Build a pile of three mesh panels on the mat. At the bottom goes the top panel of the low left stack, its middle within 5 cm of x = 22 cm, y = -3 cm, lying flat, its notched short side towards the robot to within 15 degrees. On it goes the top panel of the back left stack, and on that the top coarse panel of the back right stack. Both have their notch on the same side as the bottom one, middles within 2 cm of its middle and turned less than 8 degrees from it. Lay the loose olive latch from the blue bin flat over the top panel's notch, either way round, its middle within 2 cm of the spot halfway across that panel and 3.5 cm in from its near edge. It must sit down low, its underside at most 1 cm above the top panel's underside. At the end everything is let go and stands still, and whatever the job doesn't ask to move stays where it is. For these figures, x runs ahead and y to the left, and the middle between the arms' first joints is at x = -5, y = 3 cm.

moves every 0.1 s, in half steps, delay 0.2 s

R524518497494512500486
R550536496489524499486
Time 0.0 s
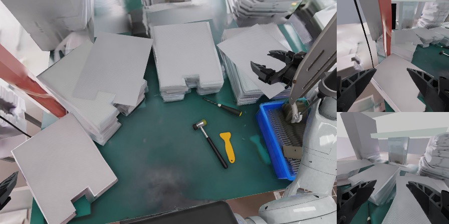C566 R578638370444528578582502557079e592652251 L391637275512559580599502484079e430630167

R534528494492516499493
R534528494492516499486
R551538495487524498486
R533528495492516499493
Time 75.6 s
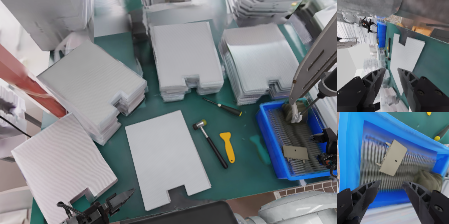C566 R632676302502596527472475593057e603542263 L473673265575534557473594479030e392588190

R494496508483526502500e508502488
R483492505483524505500e506502489
R474490501483522507500e506502489
R465488499482520510500e506502489
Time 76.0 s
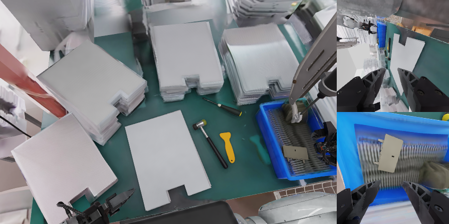C566 R632676302505599514489487599057e604542261 L473673265575534557473594479030e392588190

R462486499484518512500e505502490
R459484499487514512500e505502490
R460484500487512512500e503502492
R462484499489510512500e505502493
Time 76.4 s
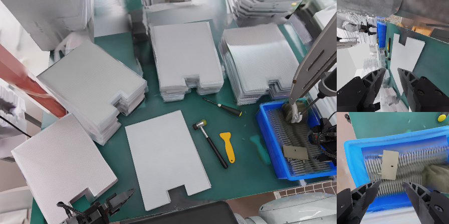C566 R624673300498600500503500600057e605543260 L473673265575534557473594479030e392588190

R469486501492508509500e503500495
R476488500494506508500e502500496
R486492502e501502499
R494498502e501502499
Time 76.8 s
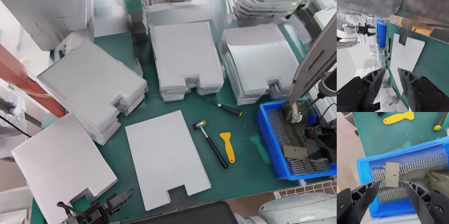C566 R617670299490599493509508599057e606543258 L473673265575534557473594479030e392588190

hold
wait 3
R497520497
R497538497
R498544494
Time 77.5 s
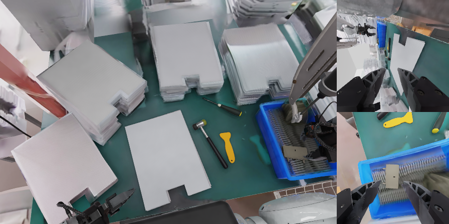C566 R617671299490599493510508599057e607544259 L473673265575534557473594479030e392588190

R500542494
R500536497
R501528499
R503524500
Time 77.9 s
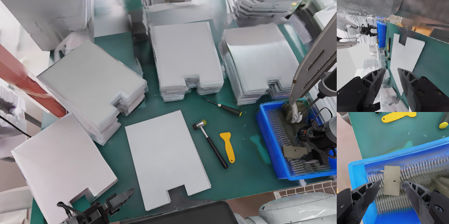C566 R616679298489599493510508599057e610549261 L473673265575534557473594479030e392588190

R503524500
R501516499499500501495
R501506499499500501495
R503500500500500500494
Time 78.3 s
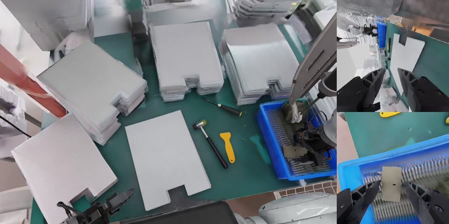C566 R616683298489599493510508599055e612552262 L473673265575534557473594479030e392588190

R501500499500500500494
R501500499500500500494
R500500500500500500494
R501500499500500500494
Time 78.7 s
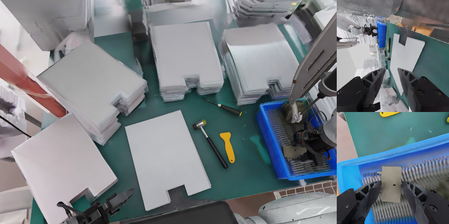C566 R616683299489599493510509599046e612552263 L473673265575534557473594479030e392588190

R501500499500500500494
R500500500500500500495
R500500500500500500495
R501484499500500500507
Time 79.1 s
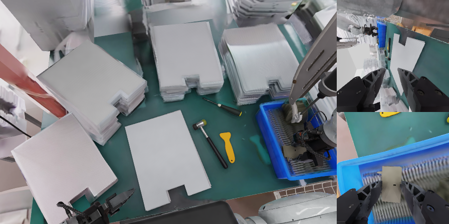C566 R616683299489599493510509599044e612552262 L473673265575534557473594479030e392588190

R501466499
R503458503
R501458501
R501458501
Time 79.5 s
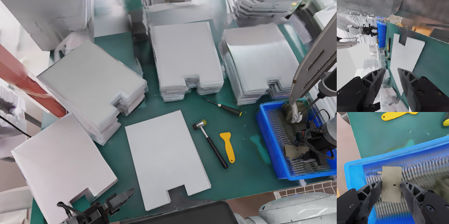C566 R616677299488599492510509599044e609548261 L473673265575534557473594479030e392588190

R503458500
R503476500
R500492500
hold
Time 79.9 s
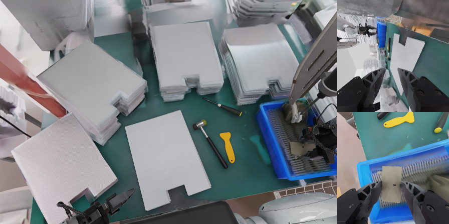C566 R616671299489599493509508599044e607544259 L473673265575534557473594479030e392588190

hold
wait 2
R484482491506492510500
R464464481513484523500
R460458476515484529500
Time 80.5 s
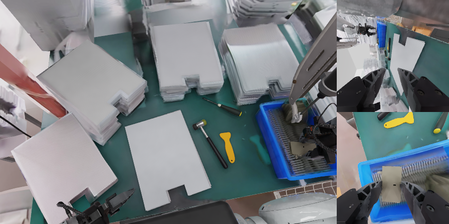C566 R613668297483598495504506600044e606542255 L473673265575534557473594479030e392588190

R459460478515484529500
R452472479511490528500
R445484477508494527500
R438502478504498529500
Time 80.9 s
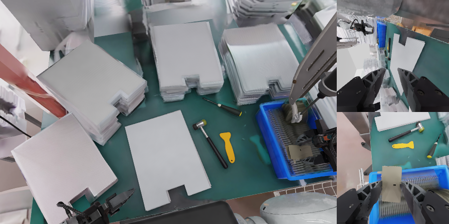C566 R605662293465594500495498600044e605540248 L473673265575534557473594479030e392588190

R436516476500504524500
R449516484499504520500
R449522484496506517500
R443530484495508518500
